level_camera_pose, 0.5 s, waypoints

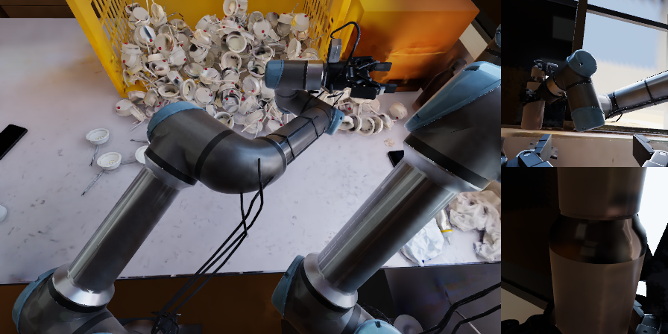R 801 428 644, 79 42 45, 51 -2 -86, 77. L 371 436 515, 98 -13 -17, -19 -10 -98, 88. Camera 759, 2 87 50, 100 -3 0
R700607411579542545551498414077 L593609379598487483481490402088

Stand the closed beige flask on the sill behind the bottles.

R699607410579541546551498414038
